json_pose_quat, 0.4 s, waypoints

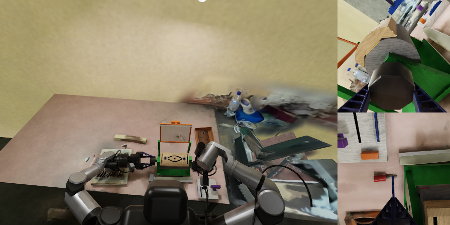R 316 -218 169, 11 -1 -99, 2 100 -1, 2. L 405 72 105, 0 -100 1, -55 -1 -83, 54. Camera -91 -22 1077, 70 -1 -71, 2 -100 3
{"right": {"position": [0.316, -0.218, 0.169], "rotation": [0.053, 0.010, 0.999, -0.003], "gripper": 0.002}, "left": {"position": [0.405, 0.072, 0.105], "rotation": [0.203, 0.204, -0.674, 0.680], "gripper": 0.054}}

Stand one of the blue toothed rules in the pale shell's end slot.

{"right": {"position": [0.352, -0.184, 0.204], "rotation": [0.080, 0.007, 0.997, -0.002], "gripper": 0.000}, "left": {"rotation": [0.204, 0.205, -0.675, 0.679], "gripper": 0.030}}
